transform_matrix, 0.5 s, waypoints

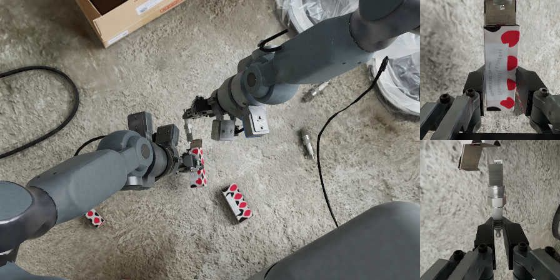R 425 -16 66, 22 53 -82, 24 78 57, 10. L 319 22 51, -16 -39 -91, -34 -84 42, 28. Camera 140 84 1476, 15 -8 -99, -48 -88 0
right matrix: -0.945 0.238 0.223 0.425 0.322 0.785 0.529 -0.016 -0.049 0.572 -0.818 0.066; gripper: 0.010
left matrix: 0.928 -0.336 -0.158 0.319 -0.372 -0.842 -0.390 0.022 -0.002 0.421 -0.907 0.051; gripper: 0.028

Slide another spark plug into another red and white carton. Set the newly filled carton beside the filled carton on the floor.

right matrix: -0.947 0.235 0.220 0.417 0.319 0.785 0.532 -0.019 -0.048 0.574 -0.818 0.054; gripper: 0.000
left matrix: 0.928 -0.337 -0.157 0.319 -0.372 -0.843 -0.390 0.022 -0.001 0.420 -0.907 0.051; gripper: 0.023
